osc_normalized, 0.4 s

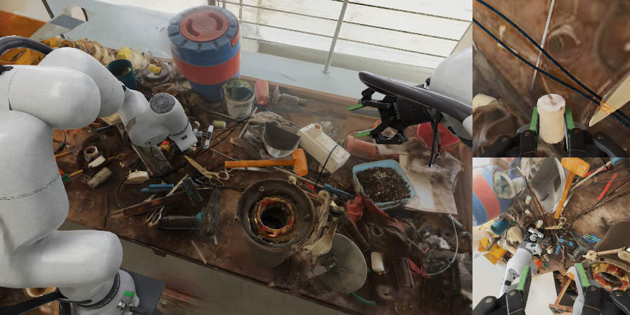R 469 -188 432, 20 63 -75, -64 -50 -58, 58. L 562 329 24, 31 2 -95, -95 -11 -31, 32. Camera -84 -62 975, 55 17 -81, 29 -96 0

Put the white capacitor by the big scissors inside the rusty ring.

[0.000, 0.000, 0.000, 0.000, 0.000, 0.000, -0.28, -0.210, 0.249, 0.439, -0.024, 0.141, 0.062, 0.99]
